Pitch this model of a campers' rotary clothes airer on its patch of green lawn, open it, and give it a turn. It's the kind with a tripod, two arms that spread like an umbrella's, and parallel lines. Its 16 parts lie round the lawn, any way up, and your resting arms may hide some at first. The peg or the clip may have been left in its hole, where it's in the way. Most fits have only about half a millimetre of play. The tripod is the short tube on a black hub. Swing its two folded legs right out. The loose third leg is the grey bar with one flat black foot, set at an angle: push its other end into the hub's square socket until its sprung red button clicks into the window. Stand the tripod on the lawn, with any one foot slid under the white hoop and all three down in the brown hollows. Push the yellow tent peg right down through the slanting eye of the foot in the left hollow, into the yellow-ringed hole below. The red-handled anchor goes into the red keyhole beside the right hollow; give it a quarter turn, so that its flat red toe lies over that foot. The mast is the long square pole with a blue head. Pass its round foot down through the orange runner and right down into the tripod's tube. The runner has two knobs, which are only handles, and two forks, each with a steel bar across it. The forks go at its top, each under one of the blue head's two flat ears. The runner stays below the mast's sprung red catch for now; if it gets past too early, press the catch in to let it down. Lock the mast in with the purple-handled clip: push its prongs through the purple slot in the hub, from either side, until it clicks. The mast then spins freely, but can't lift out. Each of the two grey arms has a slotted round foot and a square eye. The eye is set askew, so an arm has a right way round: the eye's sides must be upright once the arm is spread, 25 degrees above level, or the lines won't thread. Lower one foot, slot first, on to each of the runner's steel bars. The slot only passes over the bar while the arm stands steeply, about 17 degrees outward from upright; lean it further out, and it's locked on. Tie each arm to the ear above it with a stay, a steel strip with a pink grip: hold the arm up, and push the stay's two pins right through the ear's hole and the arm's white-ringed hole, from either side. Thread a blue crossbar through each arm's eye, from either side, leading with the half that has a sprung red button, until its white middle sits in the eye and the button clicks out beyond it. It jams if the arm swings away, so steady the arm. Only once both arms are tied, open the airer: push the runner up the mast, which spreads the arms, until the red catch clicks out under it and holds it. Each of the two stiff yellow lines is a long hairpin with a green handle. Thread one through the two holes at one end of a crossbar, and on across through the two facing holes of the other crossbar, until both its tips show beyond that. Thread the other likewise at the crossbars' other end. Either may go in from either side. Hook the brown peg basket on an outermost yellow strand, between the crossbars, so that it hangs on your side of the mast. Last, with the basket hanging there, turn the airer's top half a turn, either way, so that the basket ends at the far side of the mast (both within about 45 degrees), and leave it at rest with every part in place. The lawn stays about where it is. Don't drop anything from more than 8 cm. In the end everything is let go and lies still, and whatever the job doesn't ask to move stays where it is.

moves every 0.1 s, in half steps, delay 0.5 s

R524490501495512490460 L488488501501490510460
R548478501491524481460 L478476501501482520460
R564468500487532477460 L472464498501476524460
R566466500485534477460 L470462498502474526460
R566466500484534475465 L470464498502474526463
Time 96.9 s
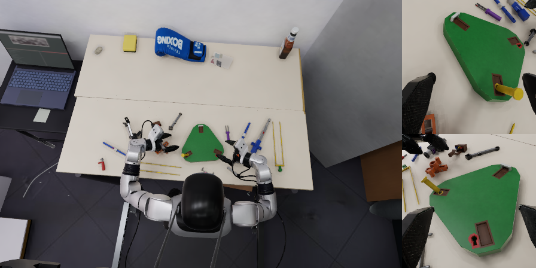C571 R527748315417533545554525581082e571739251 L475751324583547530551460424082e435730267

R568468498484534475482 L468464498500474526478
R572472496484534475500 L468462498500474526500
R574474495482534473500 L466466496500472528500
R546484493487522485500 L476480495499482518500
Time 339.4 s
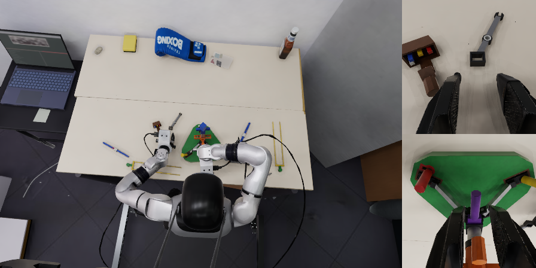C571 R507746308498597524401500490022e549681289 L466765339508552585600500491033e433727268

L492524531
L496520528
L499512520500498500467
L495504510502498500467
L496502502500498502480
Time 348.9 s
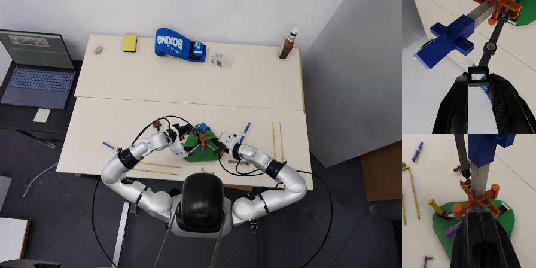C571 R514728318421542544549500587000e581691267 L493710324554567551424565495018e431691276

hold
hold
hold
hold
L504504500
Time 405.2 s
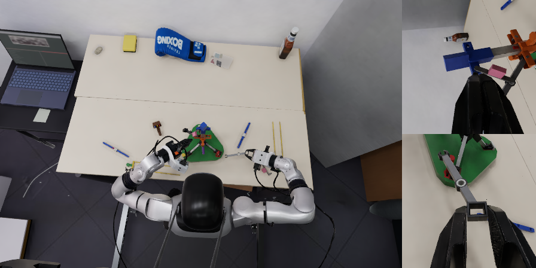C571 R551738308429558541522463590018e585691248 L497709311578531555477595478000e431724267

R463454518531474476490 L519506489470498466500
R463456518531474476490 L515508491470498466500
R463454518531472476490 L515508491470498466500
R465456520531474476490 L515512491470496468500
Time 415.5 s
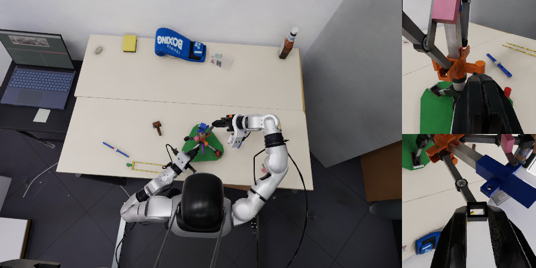C571 R515711328425564517435432466018e565688285 L503734311569509571572500430000e436737249

R504504502
R504504502
R504504502
R504504502
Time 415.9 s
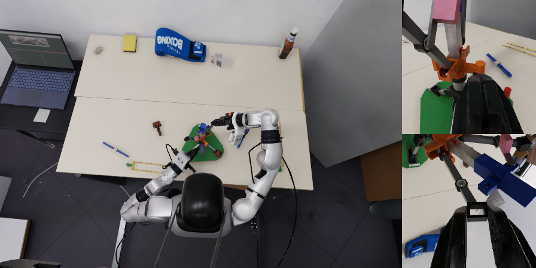C571 R516711329425565516434433465018e561689287 L503734311569509571572500430000e436737249

R502504502
R502504500
R502504500
hold
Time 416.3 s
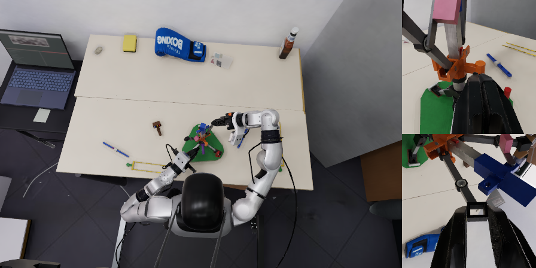C571 R516711329426565516434433465018e561689287 L503734311569509571572500430000e436737249

R500504500
R500504500
R502504502
R504504502
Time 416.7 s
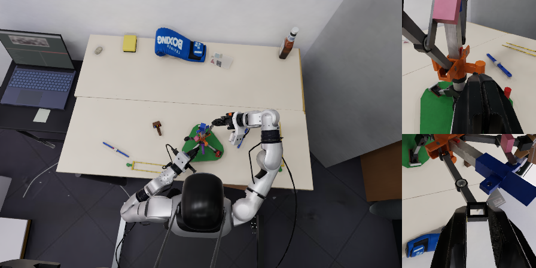C571 R517711329426565517434433465018e561689287 L503734311569509571572500430000e436737249

R504506502
R502504500
R500504500
hold
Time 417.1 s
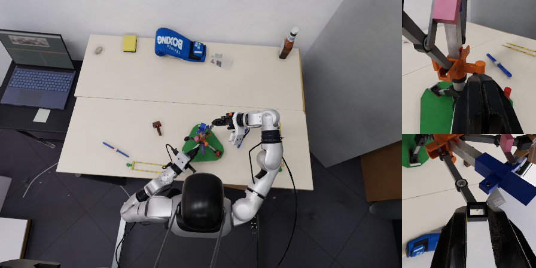C571 R516711329425564516435433465018e561689287 L503734311569509571572500430000e436737249

hold
R502504500
R502504500
hold
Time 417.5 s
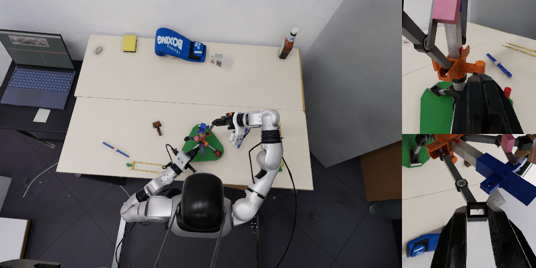C571 R517711329426565516434433465018e561689287 L503734311569509571572500430000e436737249

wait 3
R498508500
R498512498
R496510498
R496506496
R498504498
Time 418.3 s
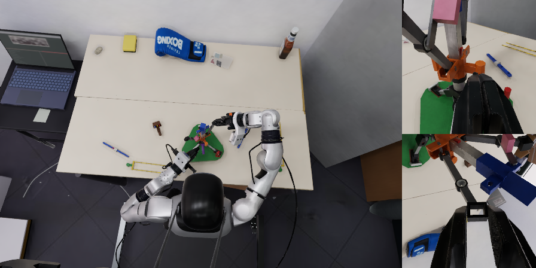C571 R517712329426565517434433465018e561689287 L503734311569509571572500430000e436737249

R500504498
R500502502e500486496
R498502504e498484496
R500504504
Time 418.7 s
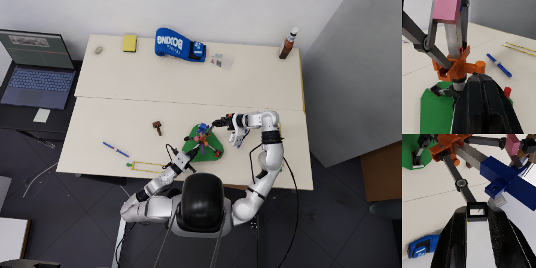C571 R517713329426565517434434465018e562690287 L503734311569509571572500430000e436737249

R498506504
R496500500
R496496498
R498494496
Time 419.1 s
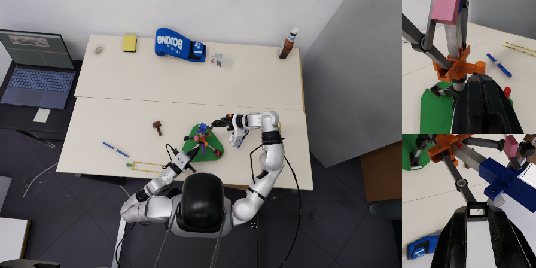C571 R516713329425564516435433465018e563689286 L503734311569509571572500430000e436737249

R500494498
R498498500
R498502502e500488494
R496508500e504488494
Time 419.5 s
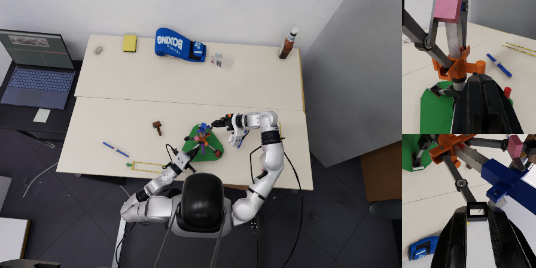C571 R516715329426565516434433466018e563688286 L503734311569509571572500430000e436737249

R498516500
R496512498
R496504500
hold
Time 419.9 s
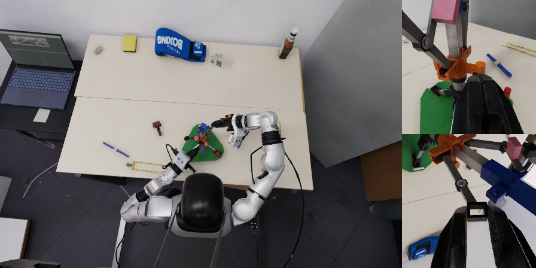C571 R516714329426565516434433466018e563688286 L503734311569509571572500430000e436737249

hold
hold
hold
hold
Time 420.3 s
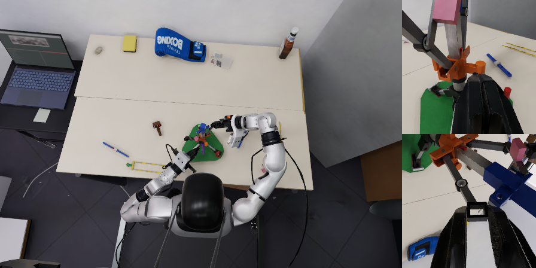C571 R516716329426565517434434465018e564687285 L503734311569509571572500430000e436737249

R508504503493500510490
R519508509487500523490
R519506509491500519490
R519506509491500517490
R516508507491500517490
R521508509489502519490
R512508505493500510490
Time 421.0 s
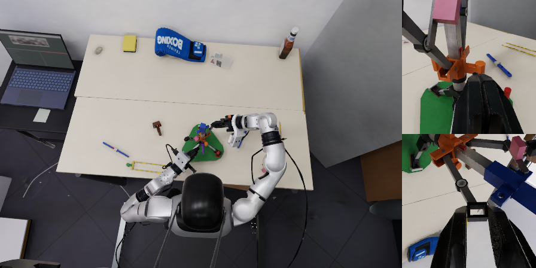C571 R517716330422560515439428468018e564688285 L503734311569509571572500430000e436737249

R512506505495502508490
R512510505493500510490
R514510505491500515490
R518510507491502513490
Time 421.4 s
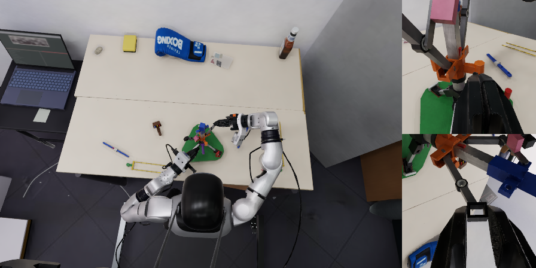C571 R519717331415551512448419472018e562691287 L503734311569509571572500430000e436737249

R512508503494502506490
R510504503
R504504502
R504504502
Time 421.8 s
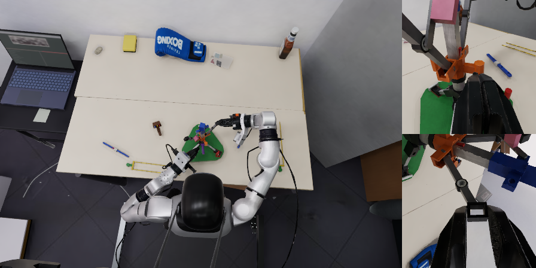C571 R521718332411544510455414476018e559692289 L503734311569509571572500430000e436737249

R504502500
R504502500
R504502500
R504502502
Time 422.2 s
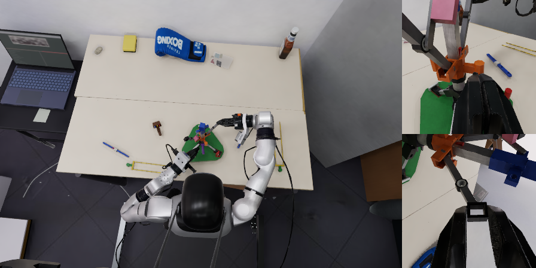C571 R522719332409540509459411479018e557694290 L503734311569509571572500430000e436737249

R504502502
R504502502
R504502500
hold
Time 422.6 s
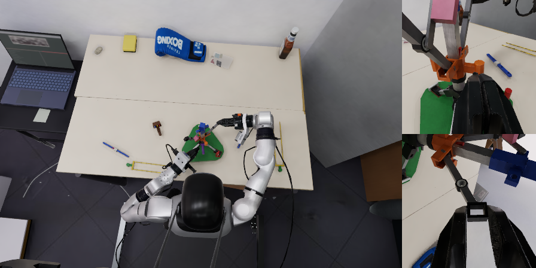C571 R522719332409540509459411479018e557694290 L503734311569509571572500430000e436737249

hold
hold
hold
hold
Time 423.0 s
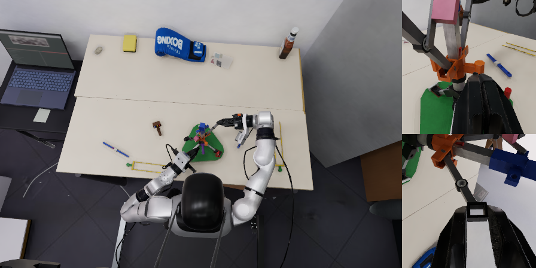C571 R522719332409541509458411479018e557694290 L503734311569509571572500430000e436737249

hold
hold
R502500502500500500515
R502500502500500500515
R500500502502500500511
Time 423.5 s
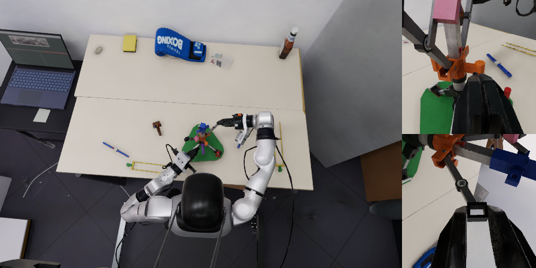C571 R522719332409541509458412479018e557694290 L503734311569509571572500430000e436737249

hold
R498496500
R496492500
R496494500
R508490500
R516486497
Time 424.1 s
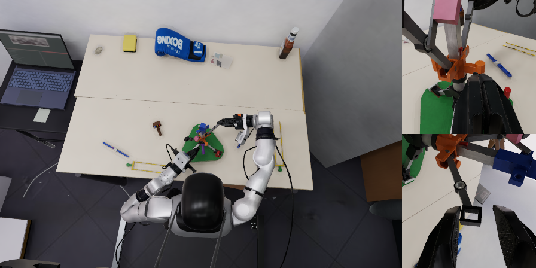C571 R523720332410543509456413479031e557694290 L503734311569509571572500430000e436737249

R522488499
R518486499
R518488501
R516488501
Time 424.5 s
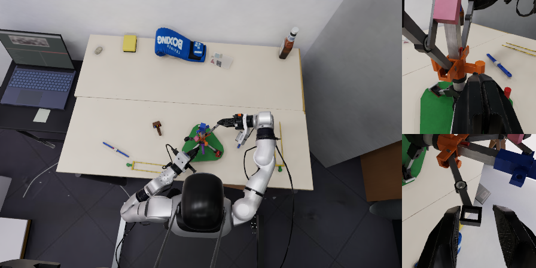C571 R522719332409541509459412479031e557694290 L503734311569509571572500430000e436737249

R512488497502500500500
R506490498
R500490498
R498492500
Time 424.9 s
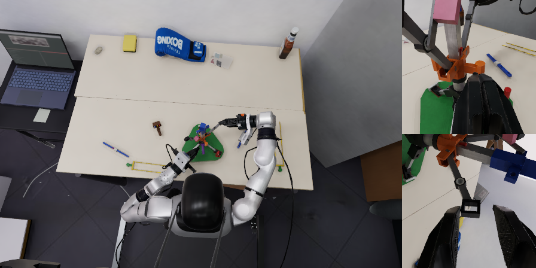C571 R526718332409541510458412479031e558693290 L503734311569509571572500430000e436737249

R498490500
R498490500
R498490500
R496490500
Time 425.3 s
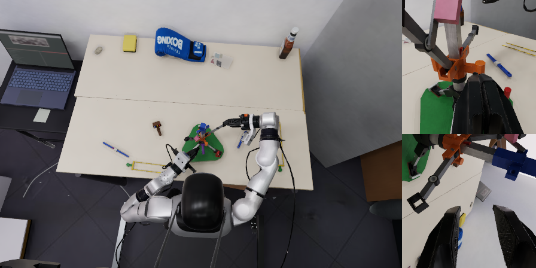C571 R528718331410543510456413479031e559692289 L503734311569509571572500430000e436737249

R496490500
R496490500
R496490500
R496490500
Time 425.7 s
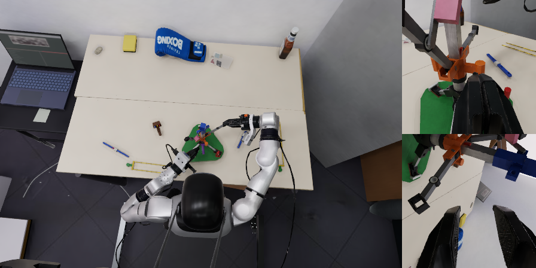C571 R528718331410543510456413480031e559692289 L503734311569509571572500430000e436737249

R498492500
R500496502
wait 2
R501500488507506516500
R501500476512510529500
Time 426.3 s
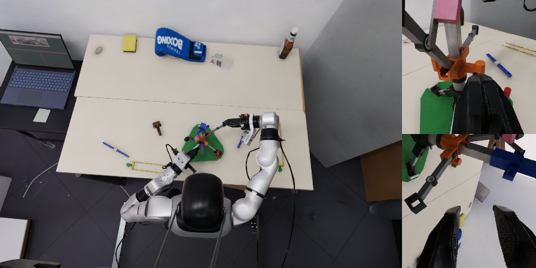C571 R528717331410542510457412479031e559692289 L503734311569509571572500430000e436737249

R474494466517510543500
R440490466523506545500
R452492473519516545500
R473494480513524543500
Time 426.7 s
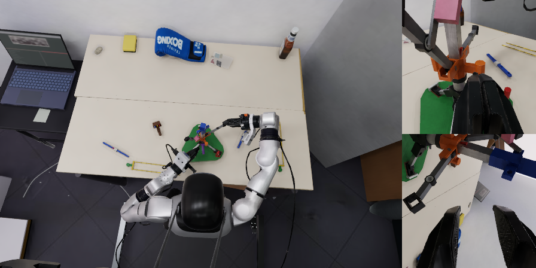C571 R529719331410542513456413479031e563694286 L503734311569509571572500430000e436737249

R499502486502530536500
R513508489496534532500
R528510494492536529500
R536512496488536527500
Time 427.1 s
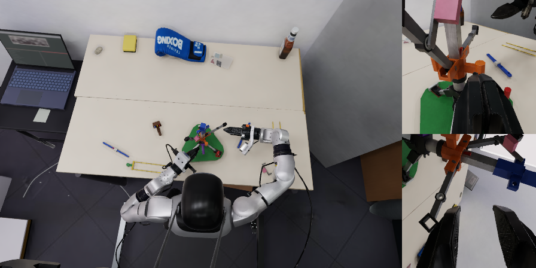C571 R527724325405520524475406477031e577702275 L503734311569509571572500430000e436737249

R542512497485536523500
R544518497481536521500
R546520497479536521500
R548520497477536521500
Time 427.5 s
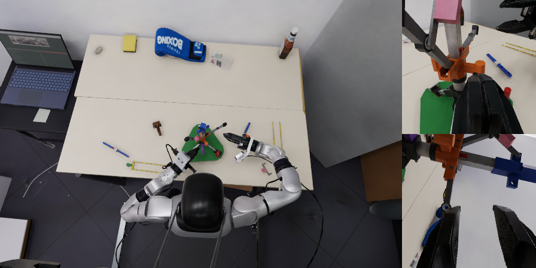C571 R529728322410504543488402485031e583706265 L503734311569509571572500430000e436737249

R550522499477538519500
R552524499475536520500
R552524497475536518500
R554524497473536518500
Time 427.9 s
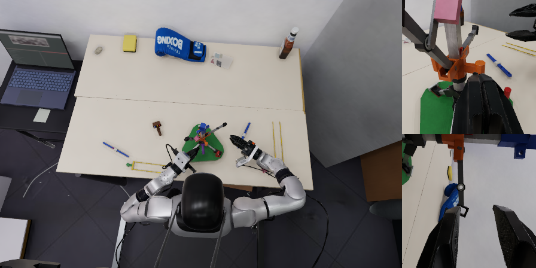C571 R537732322421500562498400497031e585705258 L503734311569509571572500430000e436737249

R554526495473536518500
R552530493471534520500
R551530489471534520500
R551530489469534520500
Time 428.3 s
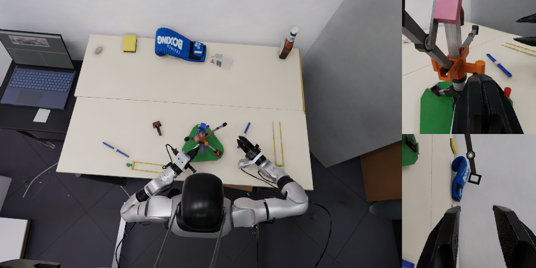C571 R546736322437503578509401511031e586704254 L503734311569509571572500430000e436737249

R551532485467532520500
R551532481467532520500
R549532477467530520500
R547532475467528522500
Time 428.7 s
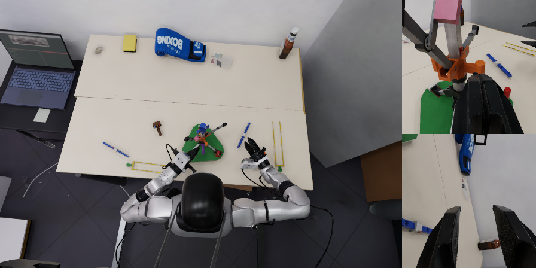C571 R556740321455510589523405523031e586701252 L503734311569509571572500430000e436737249

R544532469465526524500
R542530465466526526500
R540530459466524526500
R535530456466522528500
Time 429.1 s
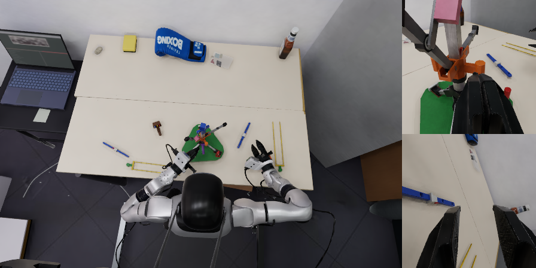C571 R565745319471523593539414533031e586698249 L503734311569509571572500430000e436737249

R531528450466520530500
R529524446466518530500
R524522438464516532500
R522520435464514532500
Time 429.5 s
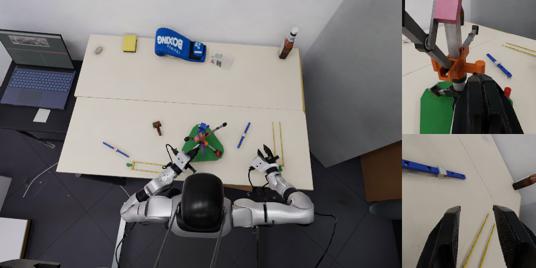C571 R573750315482538591556428541031e585695247 L503734311569509571572500430000e436737249

R518520433466512534500
R516520433468510534500
R511514453479506521500
R511512457481506519500
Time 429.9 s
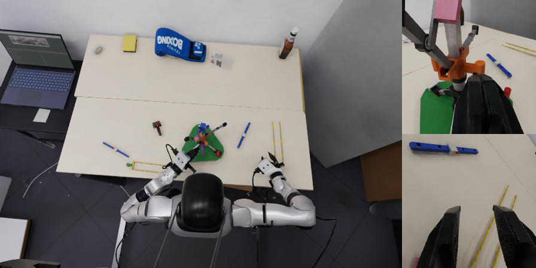C571 R578753306483553583572448547031e584691245 L503734311569509571572500430000e436737249

R509516455479506519500
R513516455477508517500
R512512467483506511500
R508516473485504509500
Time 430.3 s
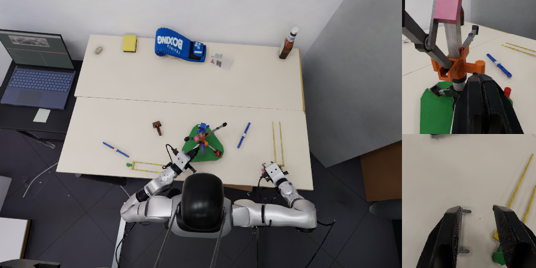C571 R580756297476562575582472550031e583688244 L503734311569509571572500430000e436737249

R509520475485504509500
R507524476485504509500
R505524478487504509500
R505522478486504507500
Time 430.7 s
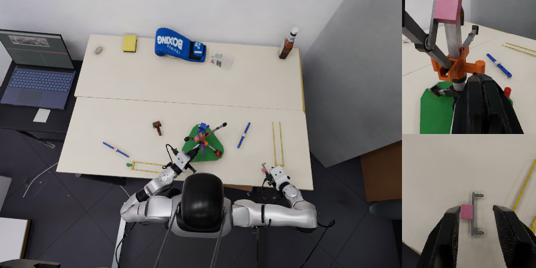C571 R581757292471566569586486550031e583688243 L503734311569509571572500430000e436737249

R505522478486504507500
R505518478486504505500
R505514482490504503500
R507510484492502500500
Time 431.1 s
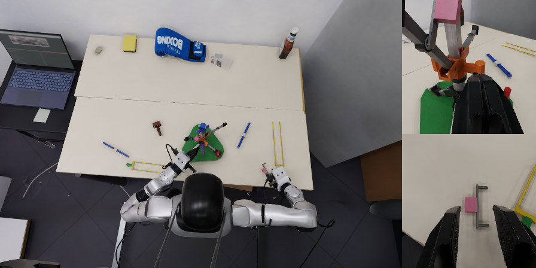C571 R581760290468568566587493549031e584689244 L503734311569509571572500430000e436737249

R505506486
R505506486
R505506486
R505506486
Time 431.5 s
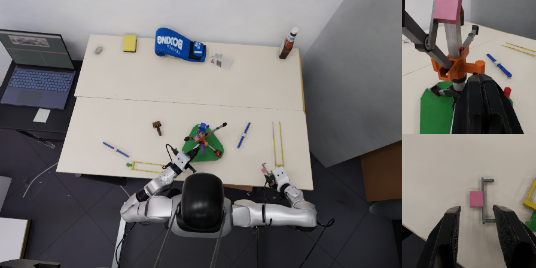C571 R581762289466570563588499548031e584690244 L503734311569509571572500430000e436737249

R505506486
R505506488
R505506488
R505506488
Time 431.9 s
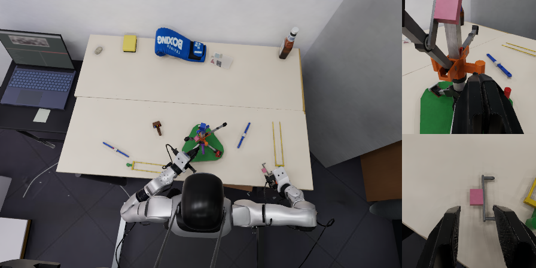C571 R581762289466570563588500548031e584690244 L503734311569509571572500430000e436737249

R503506488
R503506488
R503506488
R503506488
R505504488498502500500e500500500
R507504490e500502500
R508500494502502500500e500502500
R506502494e500502500
R504500494
R503502492
R503502492
R503502492
R503504492
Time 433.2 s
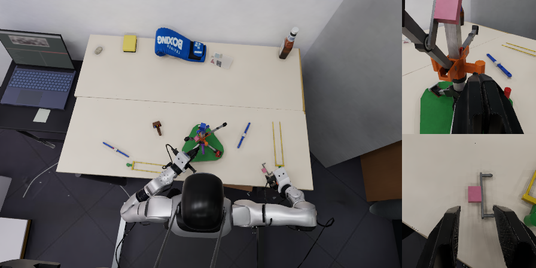C571 R582762289466569564588499547031e584690244 L503734311569509571572500430000e436737249

R503504492
R503502492
R503502492
R503504492
R503504492
R503502492
R503502492
R503502492
R493524510
R486542525496500500500
R487538523
R495528516
R497522514
R497516508498498498468
R500508500498498496468
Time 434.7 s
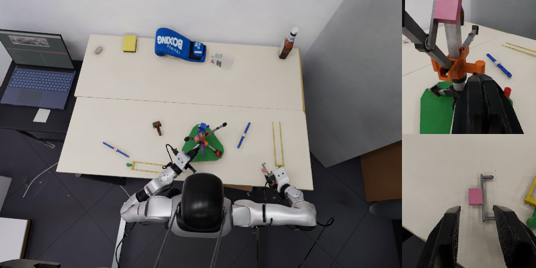C571 R580766291466568564589501546031e585692245 L503734311569509571572500430000e436737249

R502502496498498498483
R500502496498498498483
R500502494498498498483
R502486496
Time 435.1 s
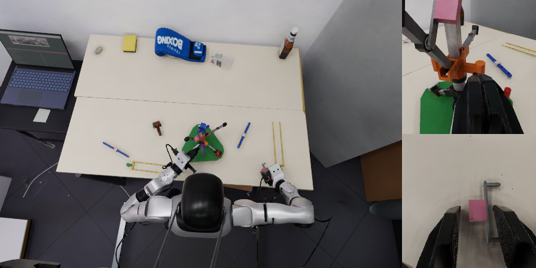C571 R579770295466569564589501546018e586697246 L503734311569509571572500430000e436737249

R500470494
R498458496
R494456496
R494472498
